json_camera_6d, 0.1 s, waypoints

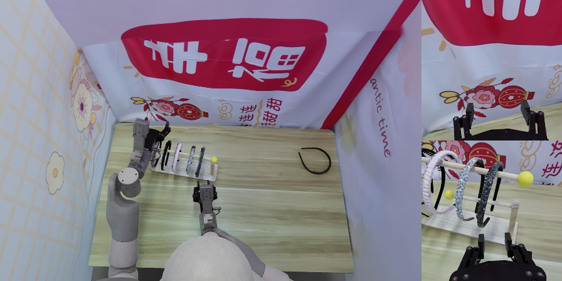R -27 169 1160, -11 -66 75, 99 -12 4, 31. L -193 -60 1089, 19 -74 64, 98 19 -7, 71. Camera 1258, 0 -42 -91
{"right": {"position": [-0.027, 0.169, 1.160], "rotation": [-0.061, -0.745, -0.665, 0.992, -0.121, 0.045], "gripper": 0.031}, "left": {"position": [-0.193, -0.060, 1.089], "rotation": [0.065, -0.643, -0.763, 0.980, 0.186, -0.073], "gripper": 0.071}}

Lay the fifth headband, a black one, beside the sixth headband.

{"right": {"position": [-0.048, 0.166, 1.158], "rotation": [-0.122, -0.729, -0.674, 0.983, -0.183, 0.020], "gripper": 0.031}, "left": {"position": [-0.193, -0.060, 1.089], "rotation": [0.065, -0.643, -0.763, 0.980, 0.186, -0.073], "gripper": 0.071}}
